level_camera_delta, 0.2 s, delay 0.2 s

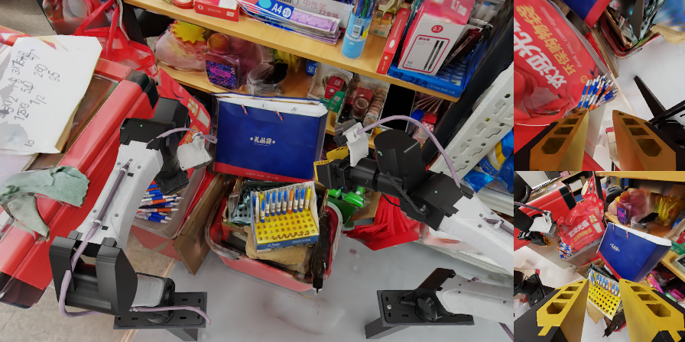R 145 708 418, -67 49 56, 71 22 66, 39. L -200 780 415, -12 97 20, 54 23 -81, 29. Camera 959, 0 87 49, 100 0 0

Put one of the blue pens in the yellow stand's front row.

R395547467541469526485 L467558497481556517483
